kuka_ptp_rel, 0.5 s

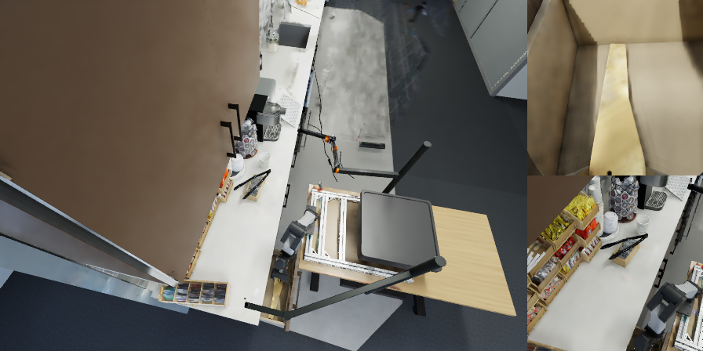R joints 67 139 43 55 -17 -13, 122 389 48, 2 78 -63, 100 -4 -2, 54. Camera 156 680 1719, 12 -53 -84, -98 -22 0

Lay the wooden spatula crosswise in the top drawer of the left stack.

PTP_REL {A1 0.05, A2 0.92, A3 0.16, A4 0.73, A5 -0.05, A6 -0.10}
GRIP(13.3)
